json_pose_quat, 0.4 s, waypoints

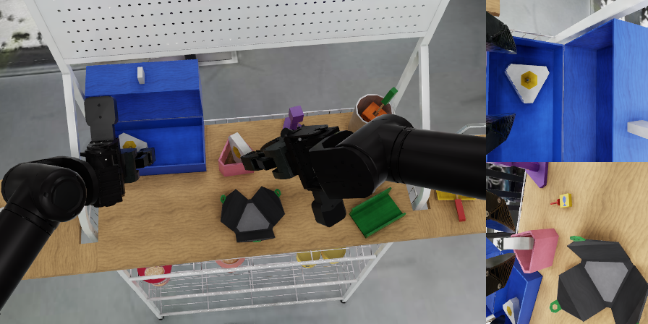R 593 -15 201, 47 37 -80, -46 88 13, 30. L 642 246 160, 59 -1 -81, -2 -100 0, 71. Camera 146 60 1100, 43 -5 -90, -11 -99 0
{"right": {"position": [0.593, -0.015, 0.201], "rotation": [0.285, -0.206, 0.926, 0.134], "gripper": 0.030}, "left": {"position": [0.642, 0.246, 0.160], "rotation": [0.000, 0.951, -0.009, 0.310], "gripper": 0.071}}

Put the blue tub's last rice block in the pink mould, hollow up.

{"right": {"position": [0.615, 0.000, 0.168], "rotation": [0.288, -0.208, 0.926, 0.129], "gripper": 0.031}, "left": {"position": [0.672, 0.244, 0.119], "gripper": 0.072}}
